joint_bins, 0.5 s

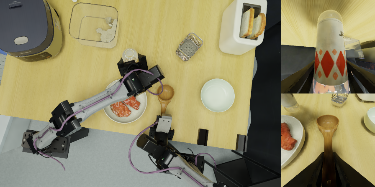R joints 65 62 12 -15 45 53, 185 -198 47, 77 -2 -64, 0 -100 3, 22. L joints -52 138 123 -58 -50 110, 420 -19 129, 72 33 -61, -42 91 -1, 65. Camera 186 -96 1052, 10 1 -100, 15 -99 0

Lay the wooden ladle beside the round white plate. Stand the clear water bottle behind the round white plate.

128 135 125 134 126 129 150 128 135 129 123 135 127 255
